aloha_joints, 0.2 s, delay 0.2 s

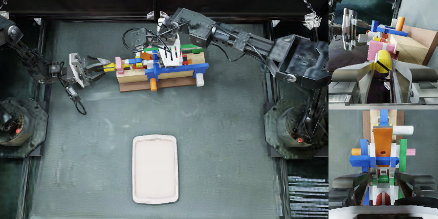R joints -29 23 -10 8 67 -37, 216 -23 133, -2 20 -98, 99 11 0, 40. L joints 61 32 62 54 -92 83, 201 162 92, 12 -99 0, -18 -3 -98, 25. Camera -180 -17 993, 25 -1 -97, 1 -100 1
[1.071, 0.560, 1.082, 0.944, -1.614, 1.442, 0.41, -0.511, 0.393, -0.169, 0.138, 1.168, -0.651, 0.65]

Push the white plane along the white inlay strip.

[1.070, 0.559, 1.082, 0.942, -1.614, 1.441, 0.00, -0.546, 0.352, -0.097, 0.142, 1.171, -0.691, 0.00]
